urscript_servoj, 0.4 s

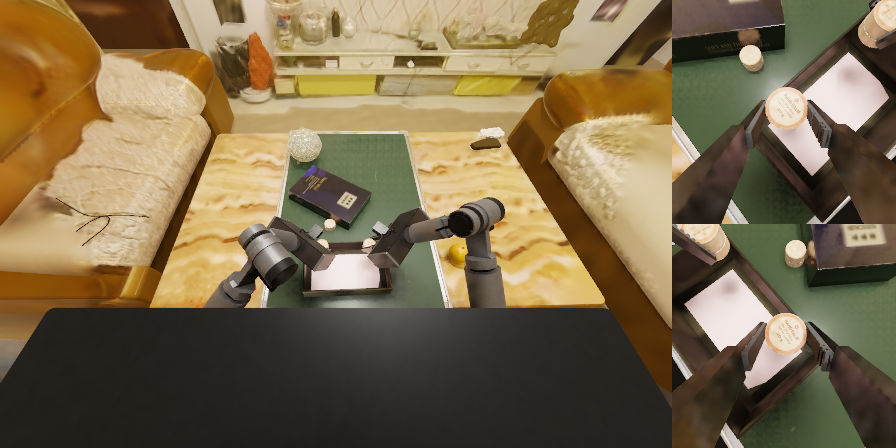R joints 119 -91 -104 -101 25 103 -26, 458 -105 92, 31 40 -86, 79 -61 0, 38. L joints -90 -110 149 -112 20 99 -10, 453 36 87, 39 -32 -87, -64 -77 0, 38. Torso joints 321. Base. Camera 146 -1 696, 53 -1 -85, 0 -100 1
servoj([2.0790, -1.5859, -1.8234, -1.7671, 0.4358, 1.7984, -0.4598]) # right
rq_move(149) # right
servoj([-1.5659, -1.9223, 2.6062, -1.9556, 0.3450, 1.7298, -0.1731]) # left
rq_move(150) # left
set_torso([0.321])
set_base([0.000, 0.000, 0.0000])

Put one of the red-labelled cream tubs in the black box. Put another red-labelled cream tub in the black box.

servoj([1.9682, -1.5317, -1.8756, -1.7651, 0.4968, 1.6953, -0.5631]) # right
rq_move(183) # right
servoj([-1.4235, -1.8977, 2.6549, -1.9195, 0.4083, 1.5965, -0.1204]) # left
rq_move(182) # left
set_base([0.000, 0.000, -0.0004])
